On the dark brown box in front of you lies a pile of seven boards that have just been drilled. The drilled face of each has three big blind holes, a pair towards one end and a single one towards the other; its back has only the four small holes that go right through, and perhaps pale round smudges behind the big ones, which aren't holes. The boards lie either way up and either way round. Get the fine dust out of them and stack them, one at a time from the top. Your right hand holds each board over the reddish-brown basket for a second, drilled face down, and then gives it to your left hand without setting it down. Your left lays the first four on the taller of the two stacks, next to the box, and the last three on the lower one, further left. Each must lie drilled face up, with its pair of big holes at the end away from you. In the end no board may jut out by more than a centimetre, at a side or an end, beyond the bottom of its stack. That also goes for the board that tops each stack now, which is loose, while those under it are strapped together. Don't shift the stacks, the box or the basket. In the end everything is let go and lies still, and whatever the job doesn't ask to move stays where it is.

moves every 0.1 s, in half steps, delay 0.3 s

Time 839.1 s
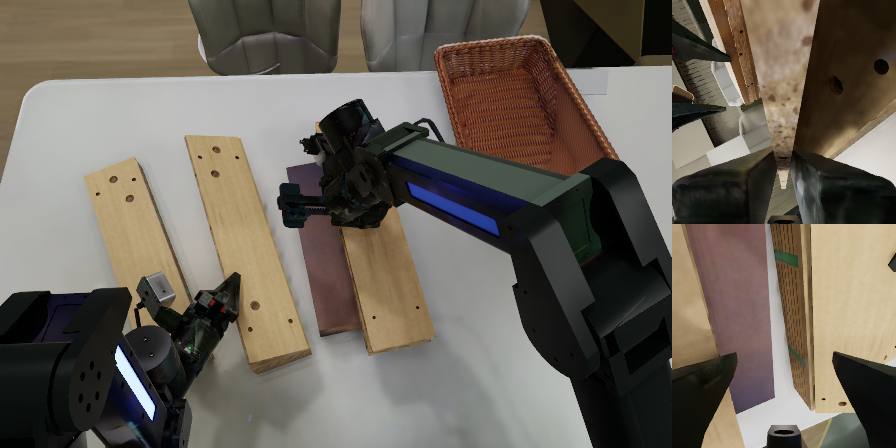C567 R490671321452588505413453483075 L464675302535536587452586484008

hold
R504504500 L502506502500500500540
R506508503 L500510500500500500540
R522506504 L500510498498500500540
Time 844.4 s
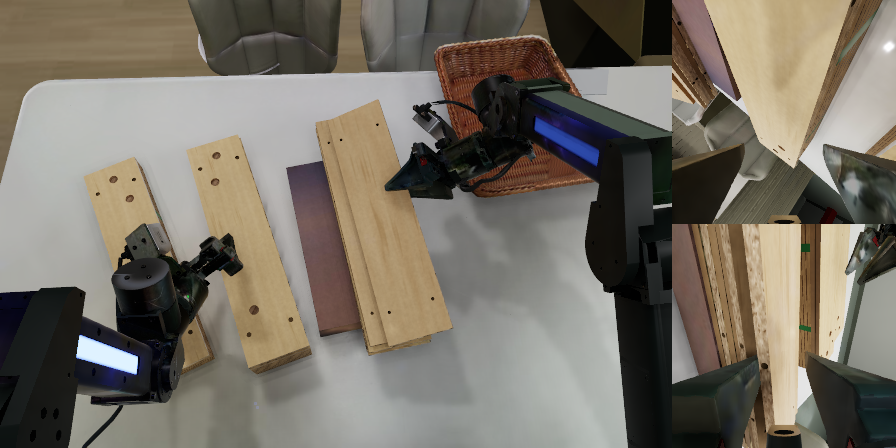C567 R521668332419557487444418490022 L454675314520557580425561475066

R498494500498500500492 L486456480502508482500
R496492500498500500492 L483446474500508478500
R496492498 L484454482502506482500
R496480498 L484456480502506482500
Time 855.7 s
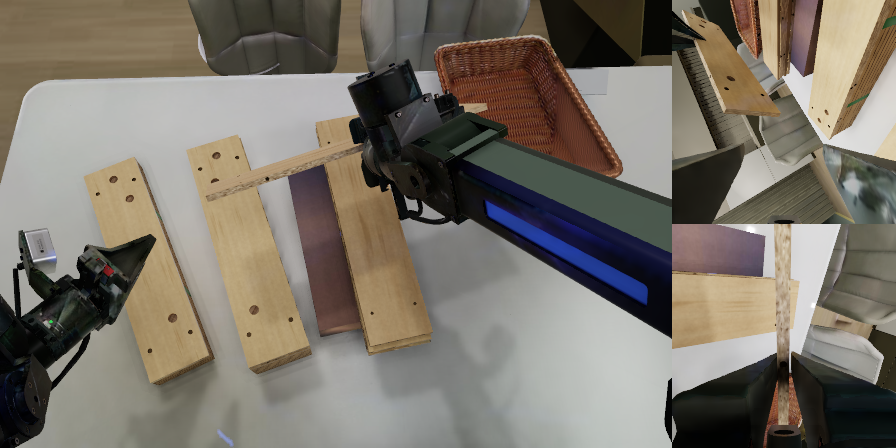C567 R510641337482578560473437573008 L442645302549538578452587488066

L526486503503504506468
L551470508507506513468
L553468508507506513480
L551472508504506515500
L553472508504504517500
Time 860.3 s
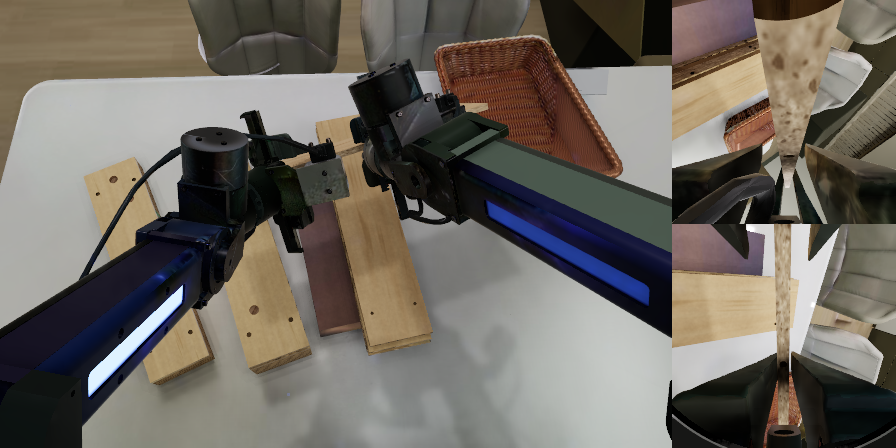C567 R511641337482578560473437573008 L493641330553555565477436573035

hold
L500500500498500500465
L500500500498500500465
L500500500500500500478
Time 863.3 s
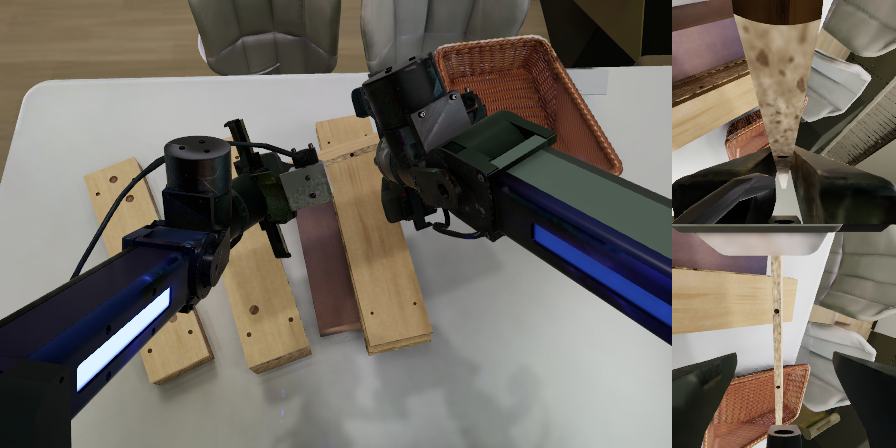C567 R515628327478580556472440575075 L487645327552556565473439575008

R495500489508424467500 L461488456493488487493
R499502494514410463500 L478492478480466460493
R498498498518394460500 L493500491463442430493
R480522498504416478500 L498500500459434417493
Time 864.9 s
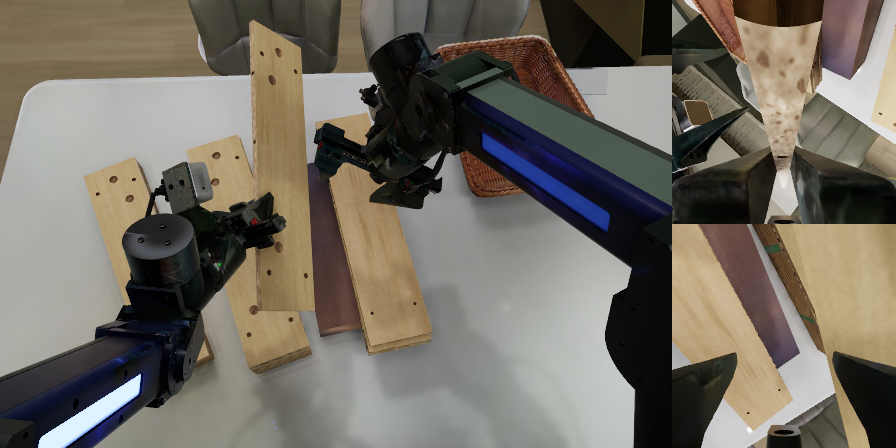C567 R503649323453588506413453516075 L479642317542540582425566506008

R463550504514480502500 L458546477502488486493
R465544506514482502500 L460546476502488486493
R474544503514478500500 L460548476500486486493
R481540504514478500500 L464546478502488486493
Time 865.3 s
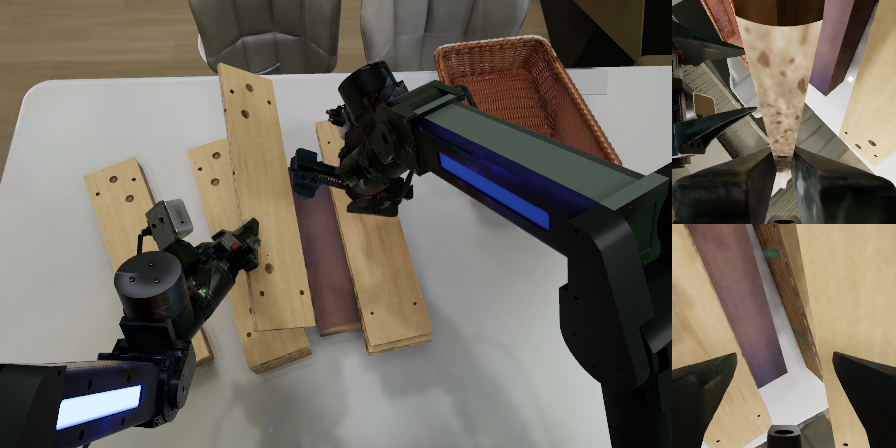C567 R495659323452588504412452502075 L473652313539539583434575495008

R487532507514480500500 L468540480501488488493
R491530505508488501500 L475532485501488488493
R496528504504494500500 L481526490501490488493
R498526502 L485524492501490490493
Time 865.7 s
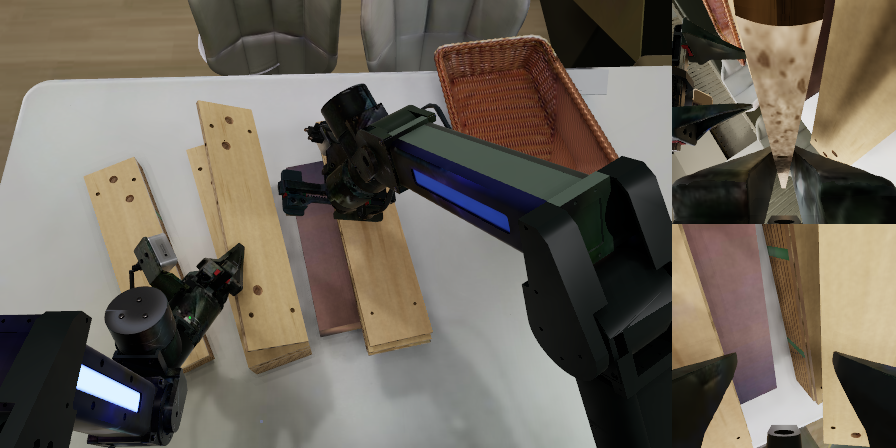C567 R491667323452588505413453488075 L467663308538537585443582489008

R496520502 L485518494501492492493
R496512502 L488514499502494498493
R498506502 L490512501504494502493
L492514499504496504493
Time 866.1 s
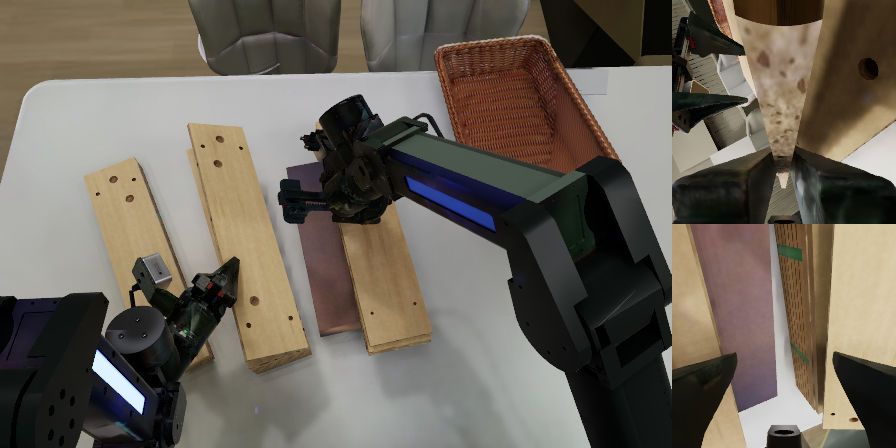C567 R491672323453588505413454483075 L465669306537536586452586485008

L492514499502496504493
L492514499
L492510499504496504493
L492506499504496504493
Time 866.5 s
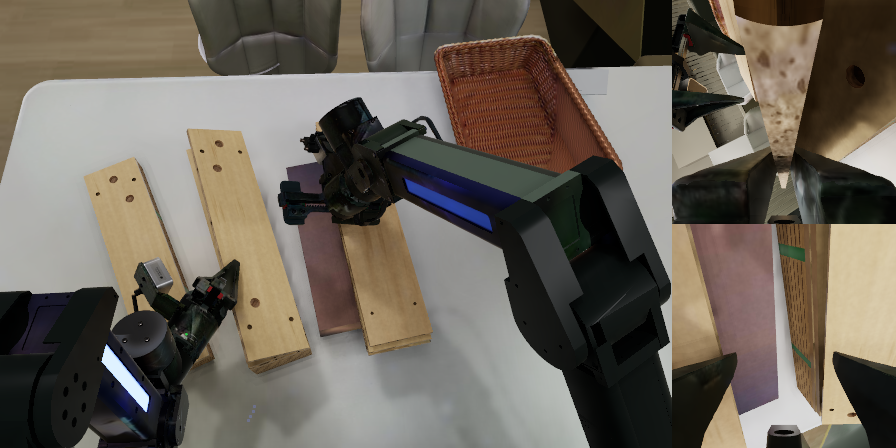C567 R491673323453588505413454483075 L464671306537535586453587485008

L492500499504496504493
L492498499502496504493
L492500499
L492502499
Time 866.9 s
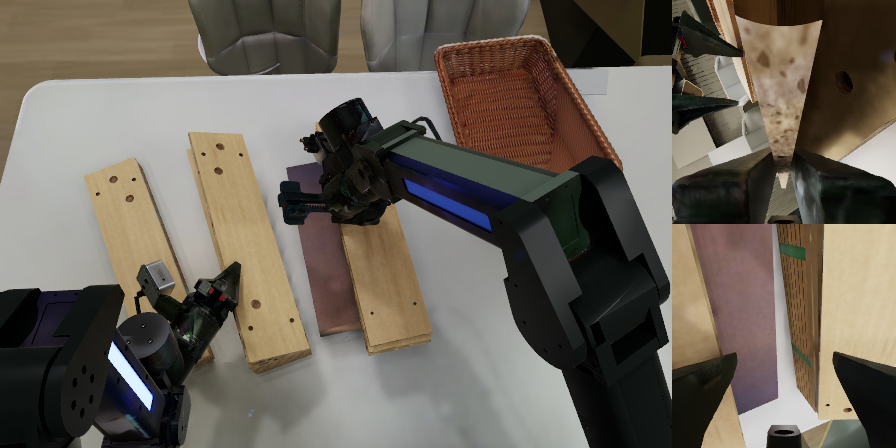C567 R490673323452588505413454483075 L464673306537535586453587485008

L492502497
L496500498
hold
hold
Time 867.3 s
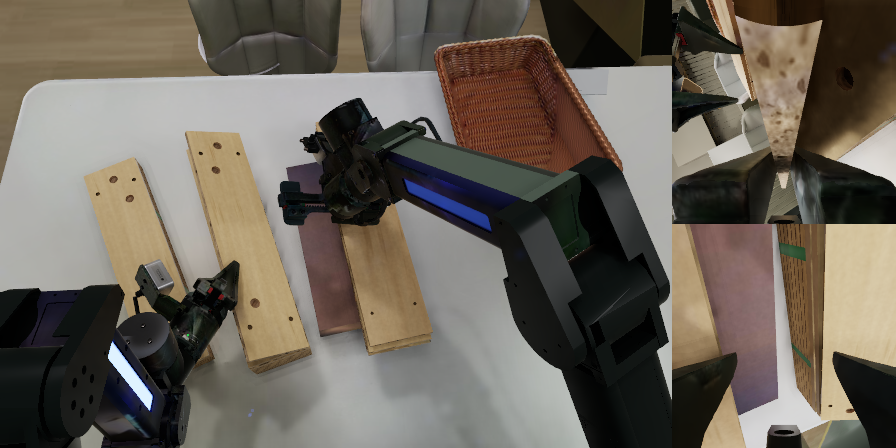C567 R490673323452588505413454483075 L464673306536535587453587485008

hold
hold
R502504500 L500504500500500500540
R506508501 L500510500500500500540
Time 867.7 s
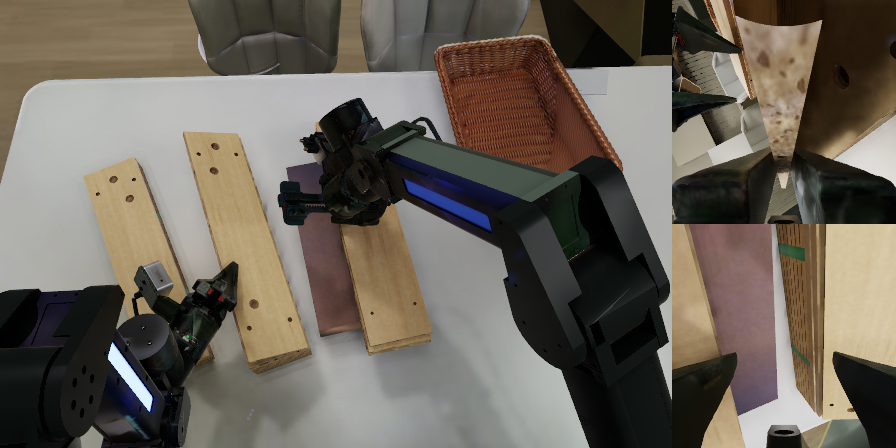C567 R490673323452588505413454483075 L463673306535535587452586485008

R520506504 L500512498500500500540
R533502508 L498514496496500500530
R543500509 L500514498490500515516
R551502510 L502518498485500529507
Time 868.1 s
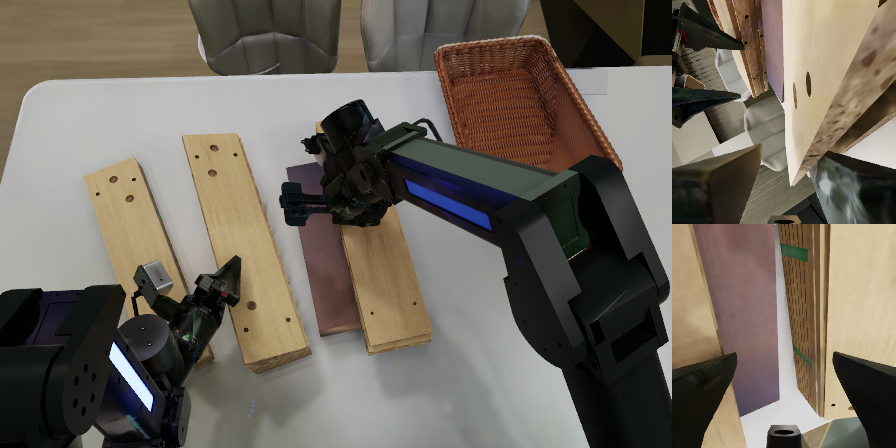C567 R491674323452587505413453483075 L463673306535533588452587487043

R555508512501504494500 L500524498480498540500
R555512510501502494500 L501532492477496542500
R540488506501502494500 L480530484480498532500
R528466503501502492500 L458528475484498520500
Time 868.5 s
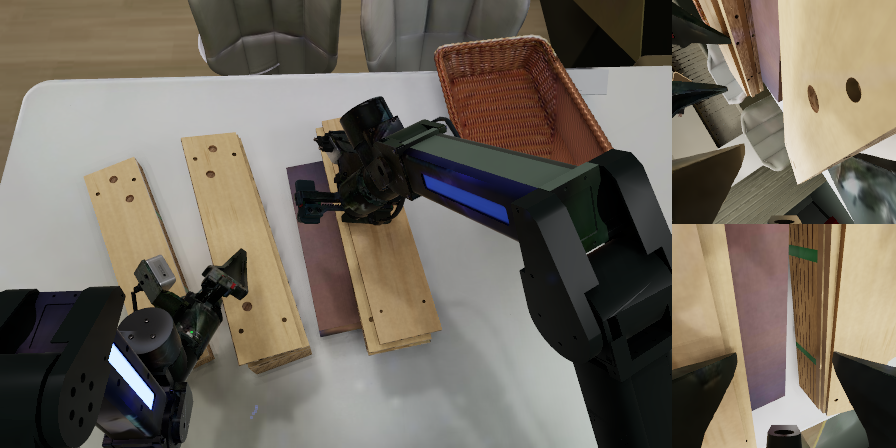C567 R495673324449586504415450482075 L463672307531538587443581485066

R543466513496500502500 L456528481486498515500
R560472525492496517500 L473526491488500515500
R566482523487494525500 L487526495487502513500
R572488524485494525500 L487530509487500513500
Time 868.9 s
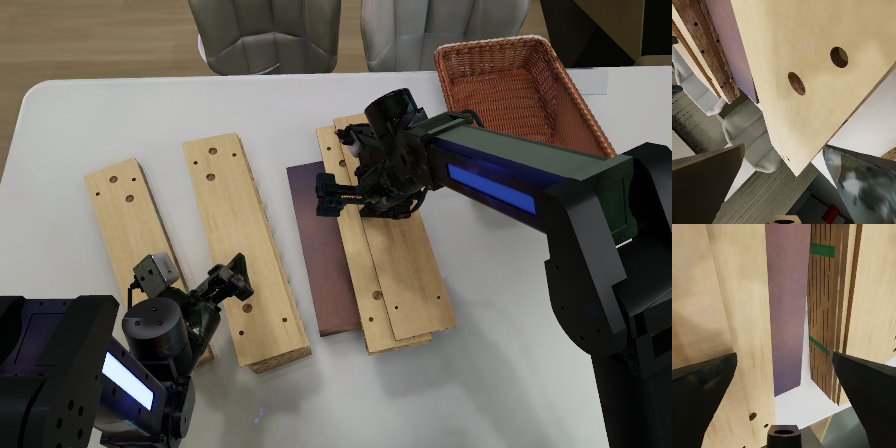C567 R502671325450586504415451483075 L459675306522549584430568479066

R564488519485492527500 L484532522487498511500
R555484514487490529500 L485534529487498511500
R557498512484490533500 L491530525487498507500
R553510512484490535500 L495526526488498503500
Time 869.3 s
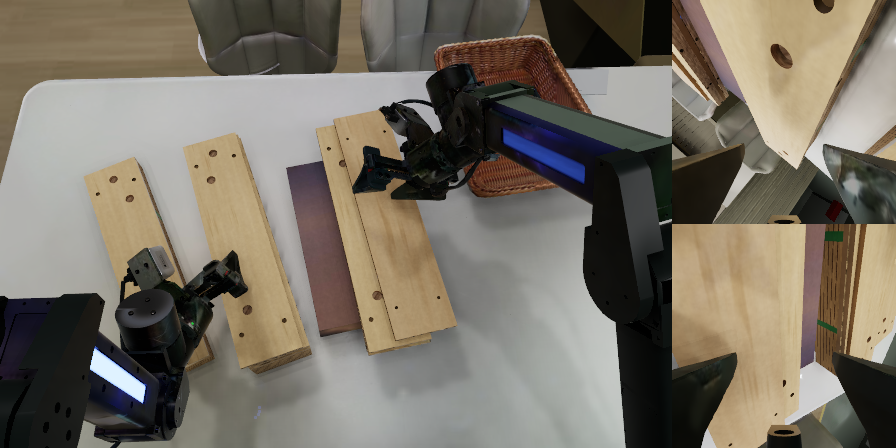C567 R516668332438579498422439486075 L457676309519552583424562479066

R532510501487492525500 L499522512490498501500
R501518490492496519500 L504522498488498501500
R477522491496496518500 L509522491488498501500
R475528493498498516500 L509520493490498499500
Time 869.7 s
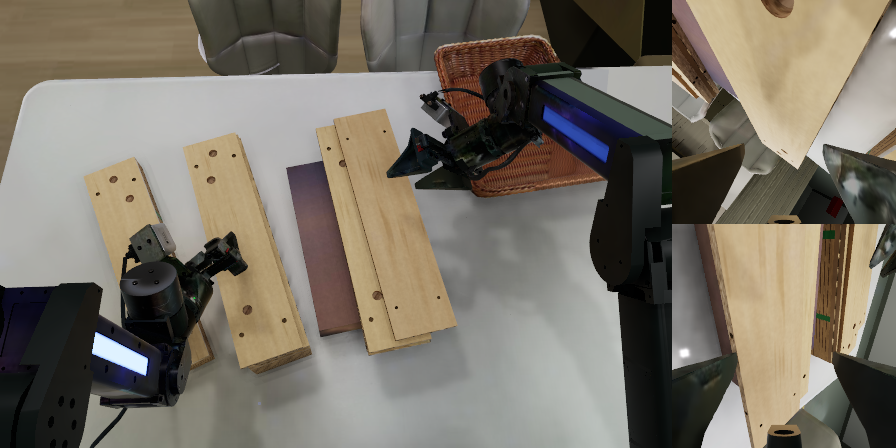C567 R527669337425565490436424488075 L456677316517554583422559478066

R477518493499498508500 L509518493492498499500
R474504495 L505516494492498499500
R472502495 L505518494492498499500
R476500495 L507518493492498497500
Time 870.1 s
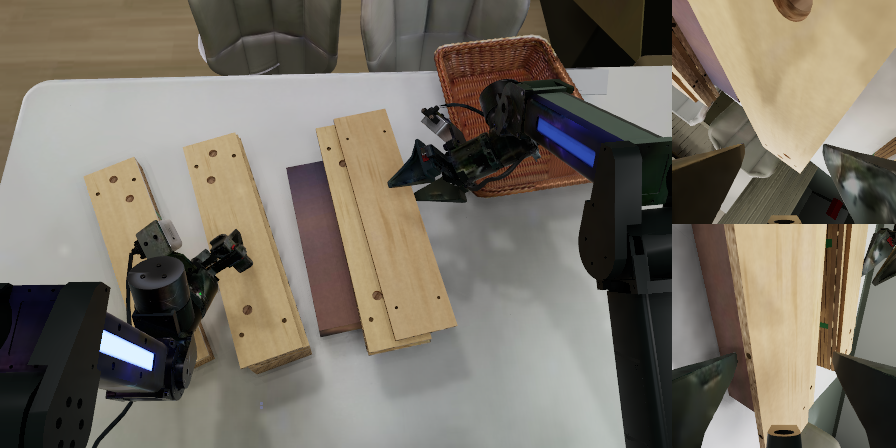C567 R525675335420558487443419490075 L457677317516555582422558477066

R480498498 L507518493492498497500
R480498498 L507518493492498497500
R486494498 L511516493492500497500
R490490499 L515512494492500497500
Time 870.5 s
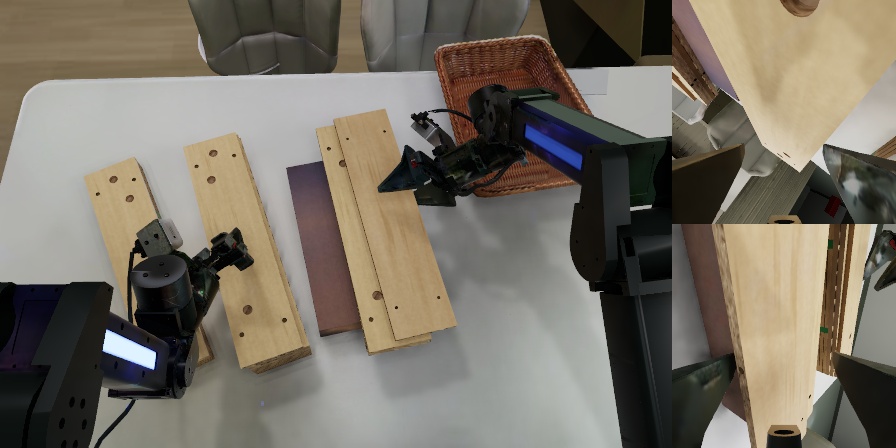C567 R522677334420558487443419489075 L457677317515555582422557476066

R496490500 L513512493490500497500
R496490500 L507514493490500497500
R496488502 L503516492492500497500
R496488502 L503516490492500497500
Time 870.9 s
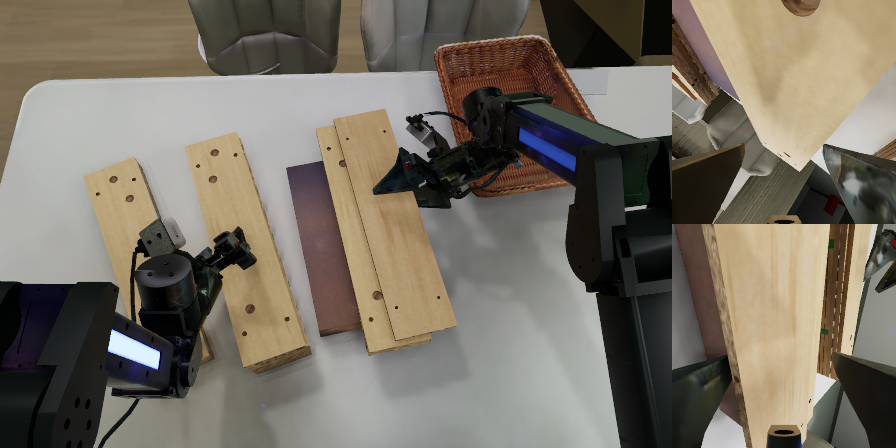C567 R520677334420558487443419489075 L458677318515555582422557476066

R496490500 L505516490492500497500
R496494502 L505516490492500497500
R498498500 L503514492492500499500
L503512494
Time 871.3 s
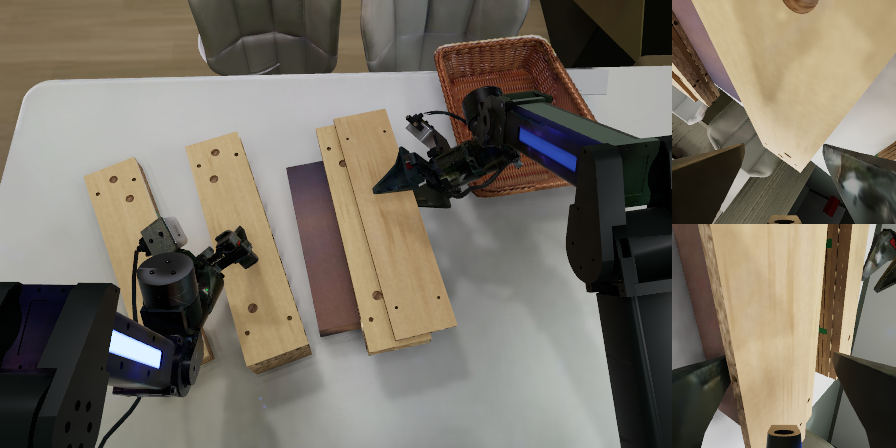C567 R520677334419557487444418489075 L459677318515555582422557476066

L500506496
hold
hold
hold
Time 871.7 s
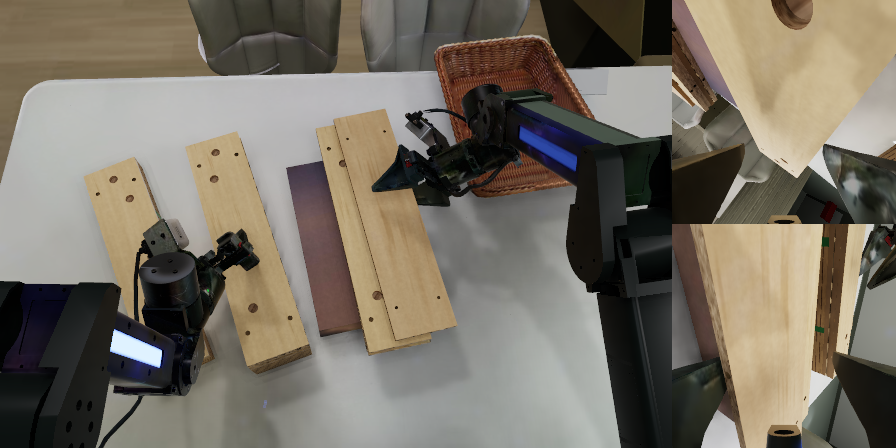C567 R520676334419557487444418489075 L459679317515558580422557474066

R504482500498500500460 L483484492500500496500
R510464501500500500460 L465470484503502494500
R508462501500500500460 L456450477503504486500
R504468504502500502460 L454440475504506482500
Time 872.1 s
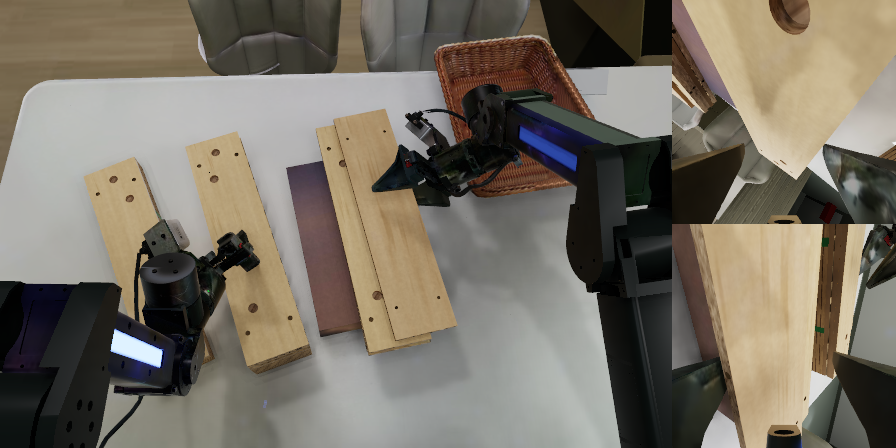C567 R520676334419557487444418490063 L459678316516558580422557474066

R500484502502500502469 L476458483503508486500
R498488500502500502486 L480460480504508482500
R498494500500502496492 L479452470503510476500
R498496500498502496492 L478450478504508480500
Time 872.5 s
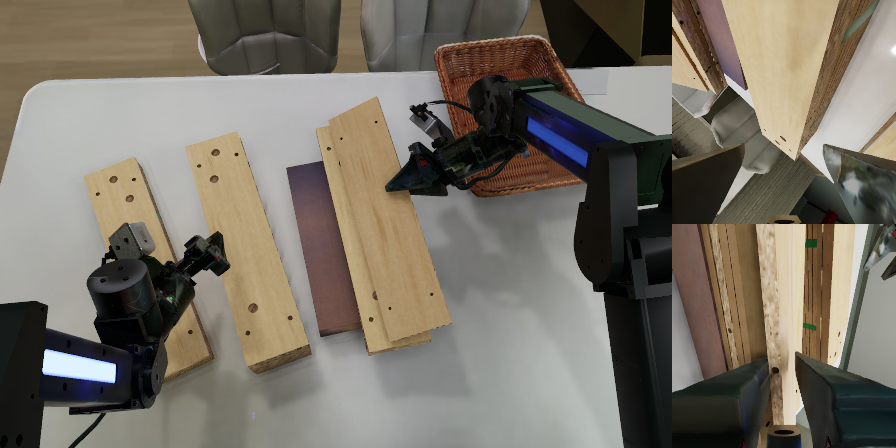C567 R520671334418556487445417490012 L452670313522555581427565476066

R498496500498500496492 L476448479504508478500
R498494500 L477446471503510474500
R498494498 L479452476502508478500
R498482498 L480452476502510478500
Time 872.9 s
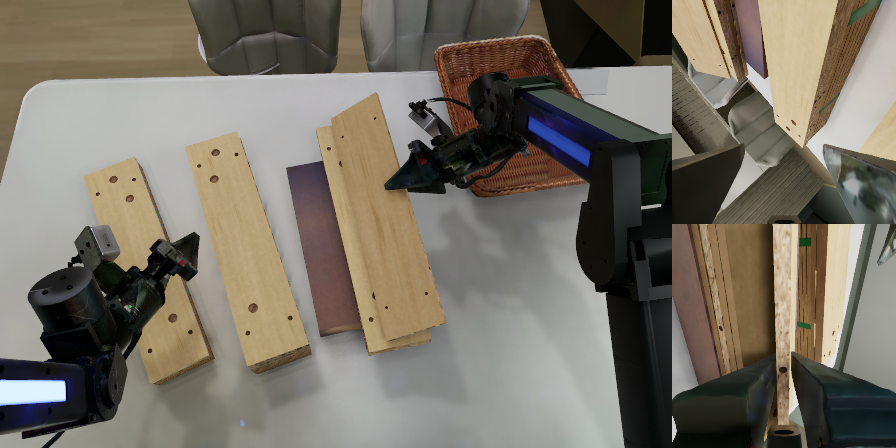C567 R520669334418556487445418489008 L448661309533549581435574481066

R498470498 L479446470501512474500
R498470498 L479452476502508478500
R513452507501504506492 L492476485501504488500
R529436515501506508492 L503496494
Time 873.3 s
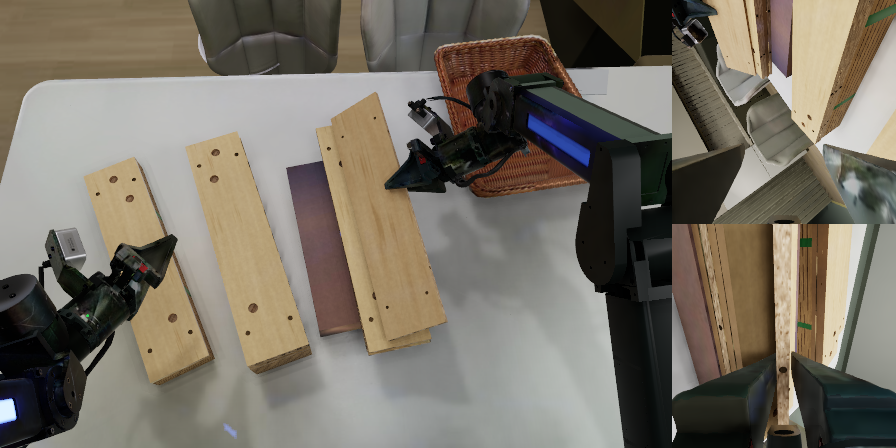C567 R520668334419558487443418489008 L444652304544542579446583486066

R528434517501506508492
R541448527502512514492
R553464534502516518492
R550470536502516518492
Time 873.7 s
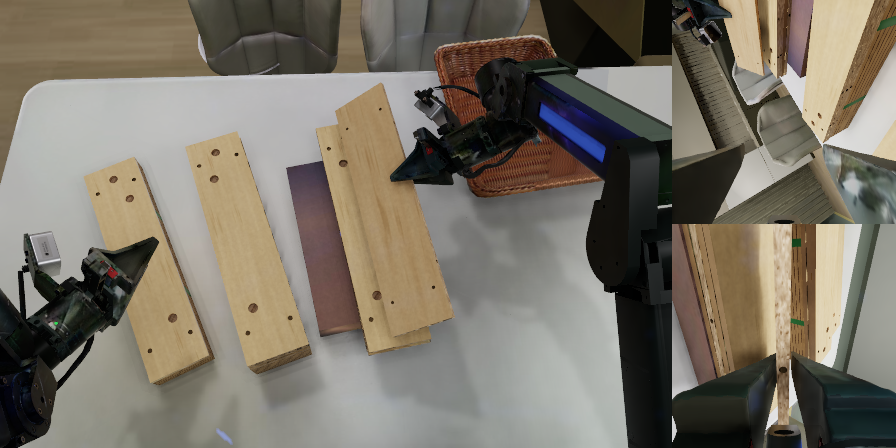C567 R524660336419558489443418491008 L442648302549538578452587488066

R552476538504516521492
R552484538502518522492
R558488540501520524492
R562486545504520523492
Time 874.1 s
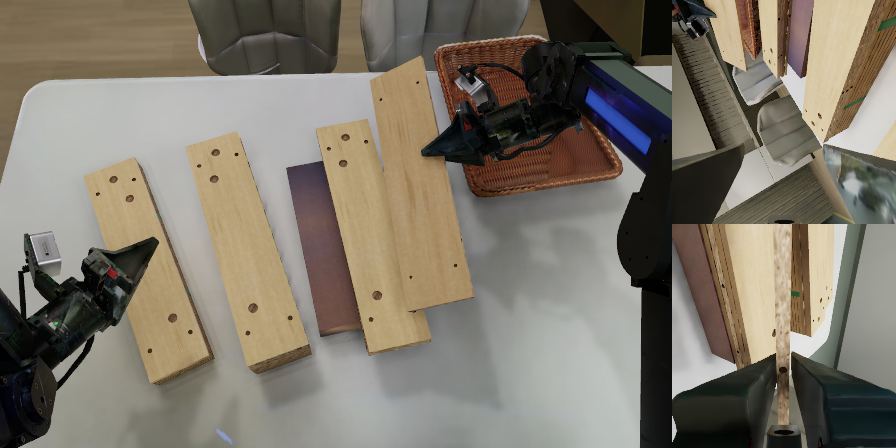C567 R533656342415553498447415494008 L442647302549538578452587488066

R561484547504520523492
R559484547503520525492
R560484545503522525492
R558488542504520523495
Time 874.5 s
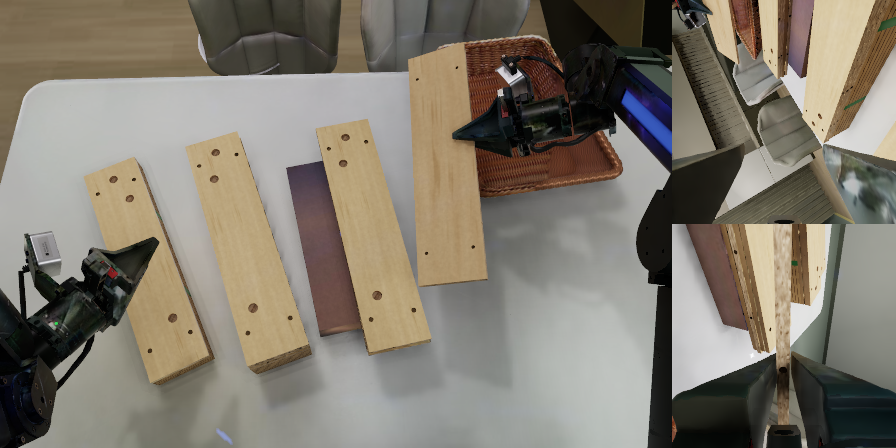C567 R545656349411545509455411500008 L442647302549538578452587488066

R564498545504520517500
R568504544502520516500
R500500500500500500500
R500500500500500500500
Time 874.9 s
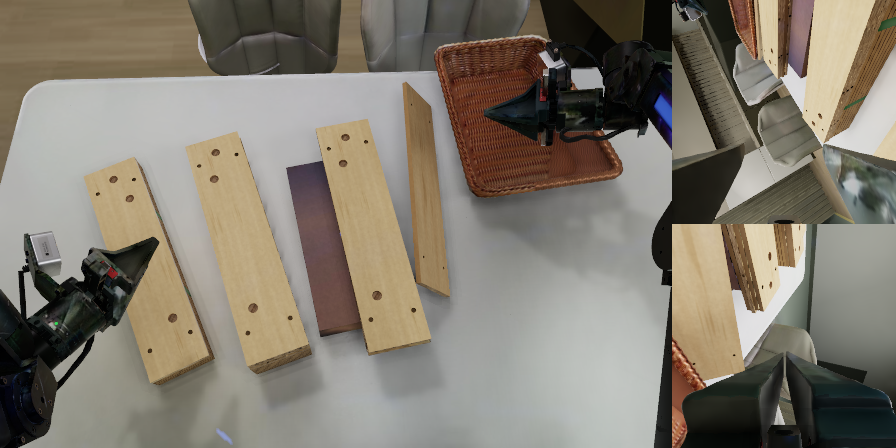C567 R557654358408532523468405503000 L442647302549538578452587488066

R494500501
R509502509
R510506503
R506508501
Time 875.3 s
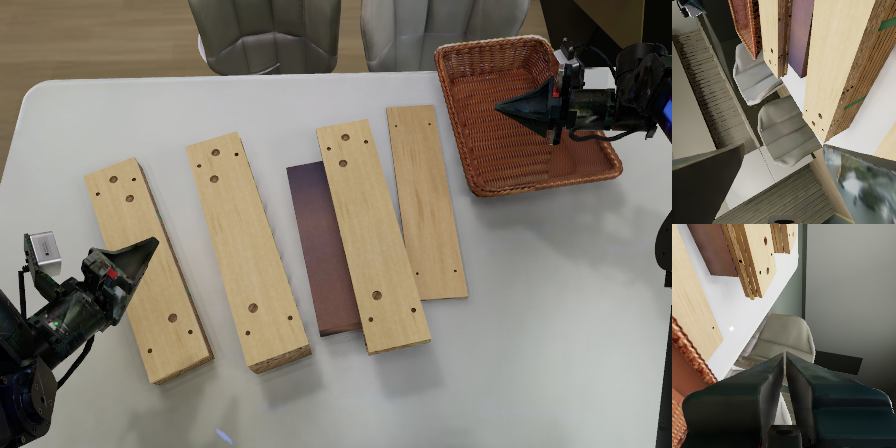C567 R560653360408529526471404504000 L442647302549538578452587488066

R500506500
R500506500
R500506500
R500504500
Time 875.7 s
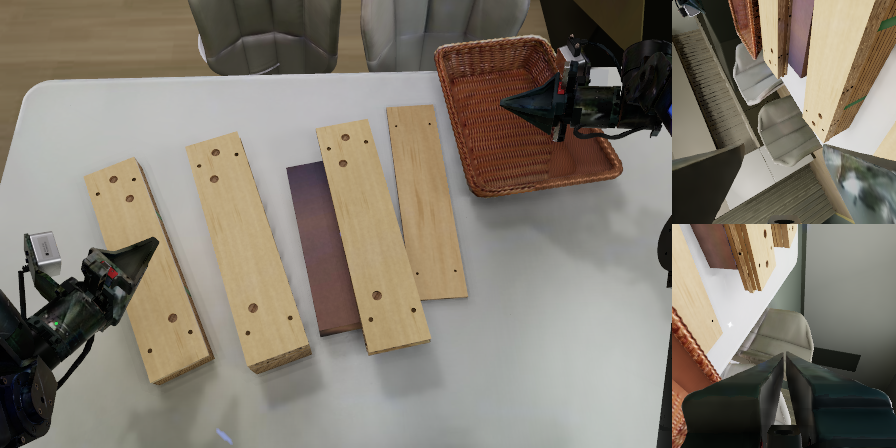C567 R562653361408528527472404504000 L442647302549538578452587488066

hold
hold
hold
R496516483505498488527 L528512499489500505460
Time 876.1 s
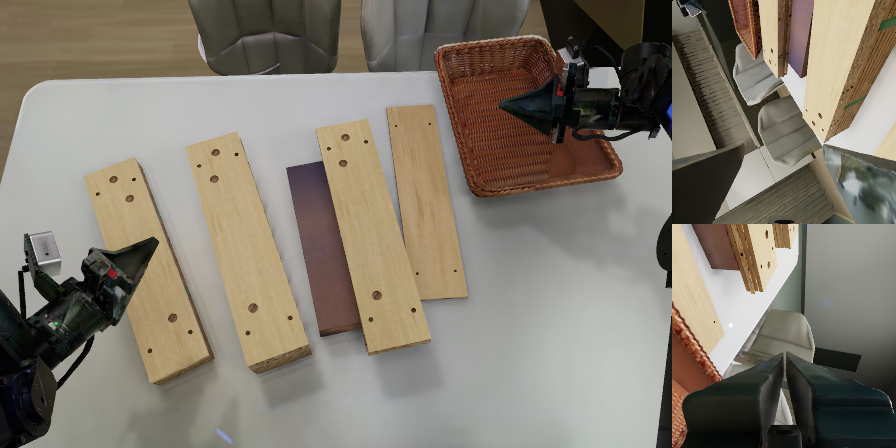C567 R562654361408528527472404504000 L442647302549538578452587488066

R492532467510496479527 L555524496481500512460
R490536465515496471520 L567532495476500514460
R491532469519494470500 L563538493474498515466
R493536469520494468500 L561540493472496517478
R493538467517494470500 L561538493472496515495
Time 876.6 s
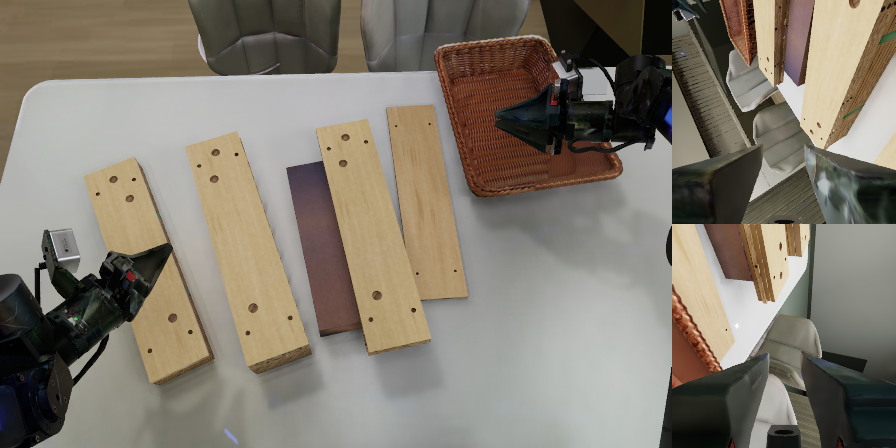C567 R560659355410535526464407501026 L451650302548546574447583483022

R494540465515494469500 L563536497474496515500
R494538465516492467500 L561536497474494515500
R495538467515492469500 L561534497474494515500
R492542461516490465500 L533524495492524539500
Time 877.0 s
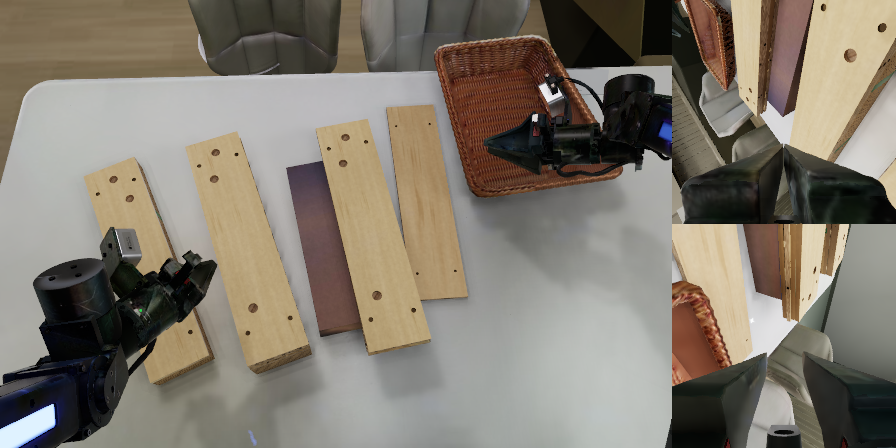C567 R558666348415546526451413493026 L462655300544560567440575472000

R491548455518488464500 L506514497509556561500
R495534469513490471500 L492508499512552554500
R497534472513488471500 L496506498514562556500
R496540461514488465500 L498504496515576564500
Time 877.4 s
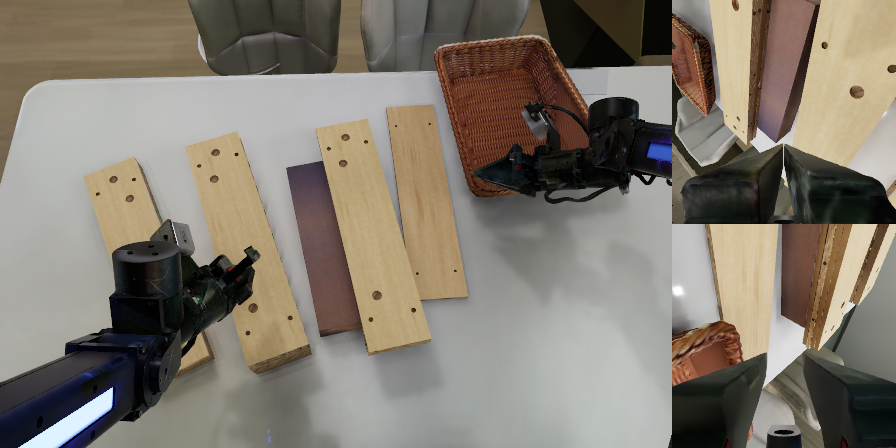C567 R556674340423559525436425483026 L472660300538572558426561473000

R495534467511490471500 L498504498513562552500
R493534469511488471500 L498504496511568551500
R498540464514486467500 L496504496512580558500
R497534470511488473500 L498504496509566547500
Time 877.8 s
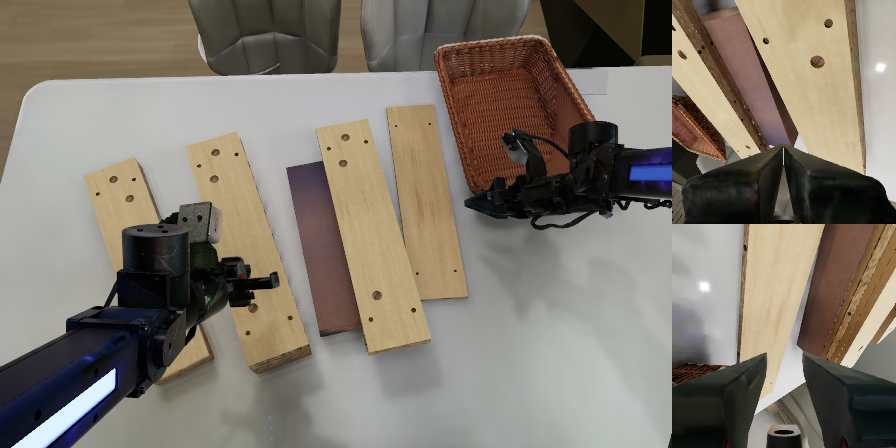C567 R553682332433570523426438473026 L471660300533579551406532512000

R499520492508494485500 L527518491493534529500
R505512509505500494500 L555530490480512520500
R505516507 L567532491476502516500
R502520502 L564532489474498515500
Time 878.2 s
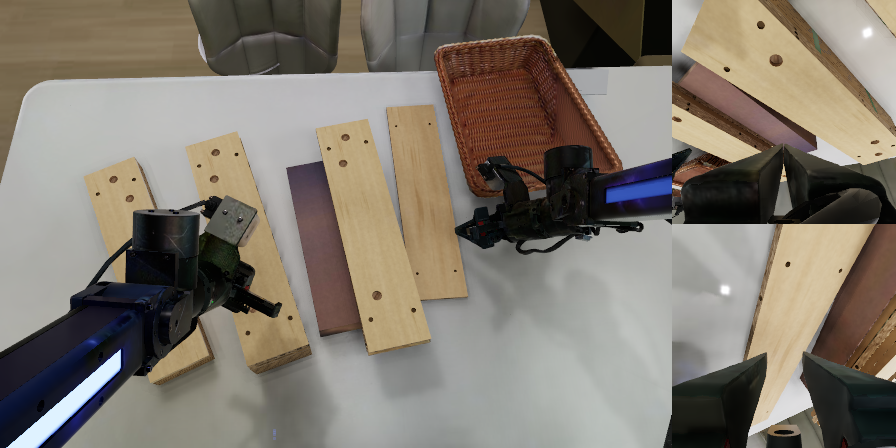C567 R552689325442579521420451464026 L471660300528585544414503550000

R502520504 L562532489472494517500
R502518504 L560532488474494517500
R500518504 L562534485472494517500
R500520504 L562534485472496517500
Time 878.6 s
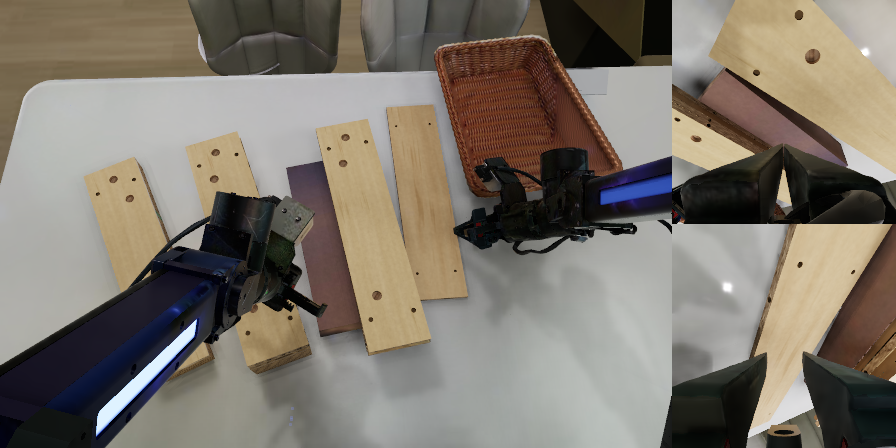C567 R552692326443579522420452463026 L483666300521593531417501555000

R500520504 L556532484472496517500
R502522504 L530540485481494512500
R501526506 L505550487489494507500
R502518504 L493556493496494504500
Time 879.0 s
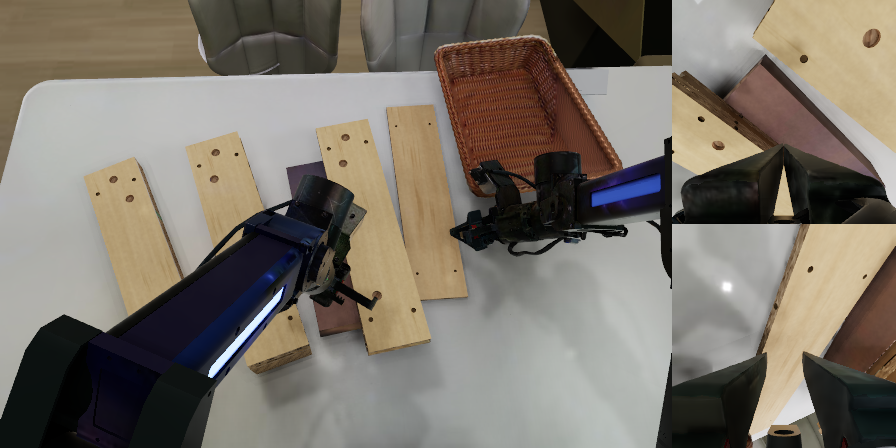C567 R551695327443579522420453463026 L496671299512598517417501555000

R502508500 L496552500
L496536500
L496530498
L496530498
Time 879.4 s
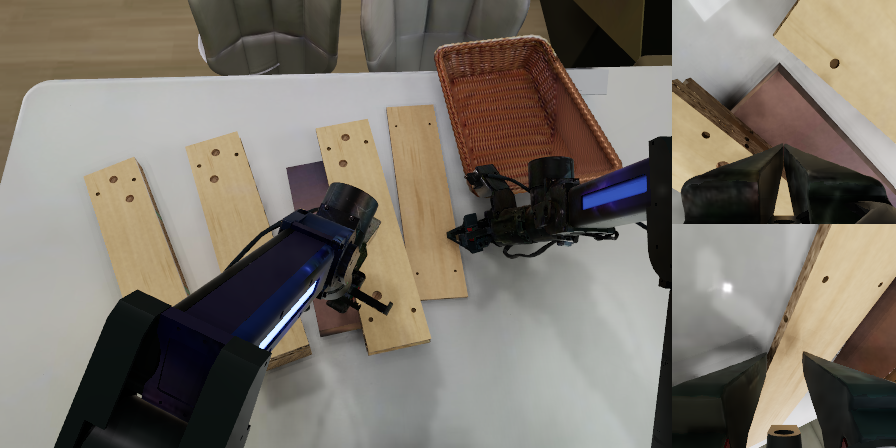C567 R551699327443579522420453463026 L499680297509599511416502554000

L494530495
L494528495
L496524498
L496518498
